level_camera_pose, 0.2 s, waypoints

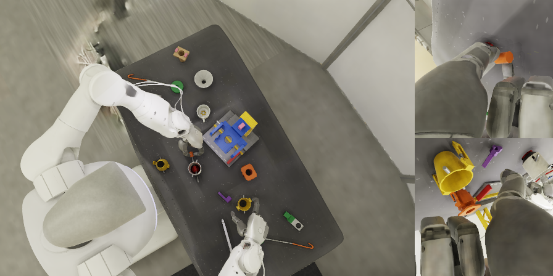R 147 1237 -103, -27 85 45, -86 0 -51, 90, tips -61 -46 198, -60 -151 196, -23 -77 97, -4 -81 91, 15 -88 82. L -74 1281 128, -20 85 -48, 92 34 22, 14, tips -41 86 194, -40 107 193, -21 75 100, -1 76 94, 18 83 84. Camera 1322, 0 99 16, 100 0 0
R537809224473585545414500449090t500500500i500500500m500500500r500500500l500500500 L482820282480585452592534522014t500500500i500500500m500500500r500500500l500500500

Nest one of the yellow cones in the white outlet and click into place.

R538809224473585545414500449092 L482820282481585450591534523014i500499500
